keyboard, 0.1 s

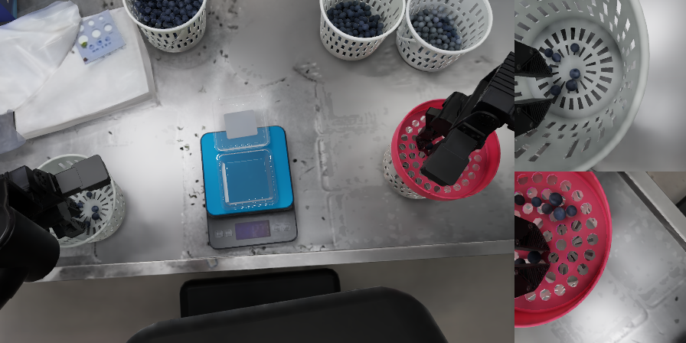R 325 776 220, 0 100 0, -81 0 59, 14. L -365 863 89, -2 100 -6, 45 -4 -89, 25. Camera 919, 0 98 22, 100 0 0

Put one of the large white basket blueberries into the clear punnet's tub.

R> r9 x1 L> f4 q3 x2
